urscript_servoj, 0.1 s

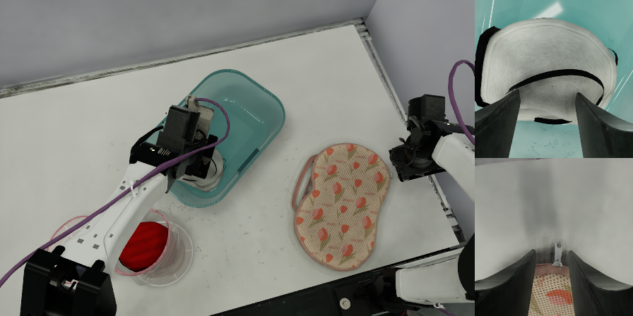R joints -22 97 58 -43 24 69, 264 -462 43, -4 -44 -90, -100 7 1, 34. L joints -34 122 92 -32 0 0, 410 43 50, 40 -24 -88, -54 -84 -1, 60. Camera 141 -3 792, 32 -8 -94, -25 -97 0
servoj([-0.3877, 1.6948, 1.0046, -0.7469, 0.4275, 1.2002]) # right
rq_move(159) # right
servoj([-0.5913, 2.1296, 1.6109, -0.5621, 0.0024, -0.0009]) # left
rq_move(88) # left

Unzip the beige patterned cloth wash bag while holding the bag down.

servoj([-0.3884, 1.7063, 0.9409, -0.6533, 0.4351, 1.1924]) # right
rq_move(161) # right
servoj([-0.5855, 2.1464, 1.5687, -0.5179, 0.0107, -0.0003]) # left
rq_move(199) # left
